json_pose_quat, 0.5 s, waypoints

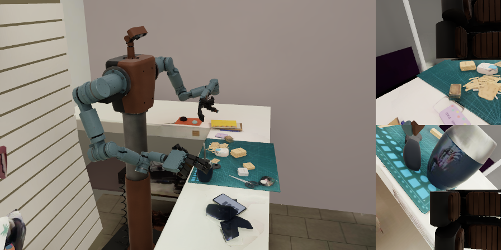R 461 -230 77, 43 57 -70, -75 66 8, 124, tips -77 -50 122, -116 -190 104, -92 -203 99, -14 -82 61, 6 -92 53. L 363 414 159, 93 0 -36, 0 -100 1, 147, tips -81 47 121, -118 210 87, -92 222 82, -12 82 61, 8 92 53. Camera 949 -1674 855, -32 88 -34, 94 35 0
{"right": {"position": [0.461, -0.230, 0.077], "rotation": [0.336, -0.368, 0.846, 0.193], "gripper": 0.124, "thumb": [-0.077, -0.050, 0.122], "index": [-0.116, -0.190, 0.104], "middle": [-0.092, -0.203, 0.099], "ring": [-0.014, -0.082, 0.061], "little": [0.006, -0.092, 0.053]}, "left": {"position": [0.363, 0.414, 0.159], "rotation": [0.002, 0.825, 0.004, 0.565], "gripper": 0.147, "thumb": [-0.081, 0.047, 0.121], "index": [-0.118, 0.210, 0.087], "middle": [-0.092, 0.222, 0.082], "ring": [-0.012, 0.082, 0.061], "little": [0.008, 0.092, 0.053]}}

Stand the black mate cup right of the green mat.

{"right": {"position": [0.485, -0.217, 0.056], "rotation": [0.335, -0.369, 0.846, 0.192], "gripper": 0.110, "thumb": [-0.076, -0.055, 0.120], "index": [-0.108, -0.177, 0.112], "middle": [-0.084, -0.191, 0.107], "ring": [-0.014, -0.082, 0.062]}, "left": {"middle": [-0.092, 0.223, 0.082]}}
